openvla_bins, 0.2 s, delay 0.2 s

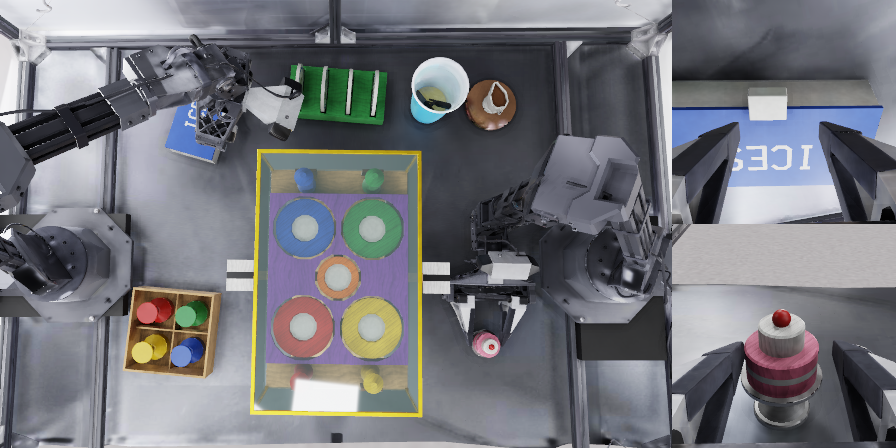R 259 199 798, -2 100 -4, -100 -2 -1, 49. L -184 -187 793, -16 5 99, -27 96 -9, 44. Camera 865, -1 -9 -100

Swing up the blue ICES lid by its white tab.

129 128 127 129 128 128 100 128 128 128 128 128 128 198
